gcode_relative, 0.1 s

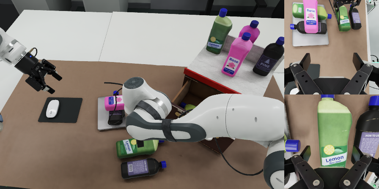R 371 50 86, -13 -3 -99, -96 -26 14, 88. L 476 387 306, -13 -63 -76, -97 -9 24, 88. Camera -4 -7 924, 60 6 -80, 8 -100 -1

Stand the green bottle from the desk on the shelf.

T1 G91 G1 X-0.2 Y0.3 Z-2.7 A0.1 B-0.2 C0.2 S87.8
